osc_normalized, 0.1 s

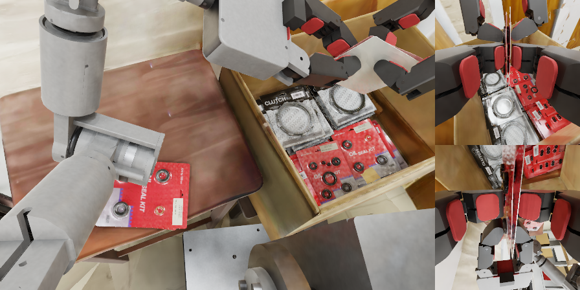R 381 -105 185, 1 55 -84, -100 4 1, 1. L 385 -54 207, -7 -90 -43, -98 14 -15, 16. Camera 72 266 622, 36 -14 -92, -11 -99 11

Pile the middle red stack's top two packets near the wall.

[-0.002, 0.002, 0.001, 0.000, -0.003, 0.006, 1.00, -0.004, -0.011, -0.002, 0.000, 0.000, 0.000, 1.00]
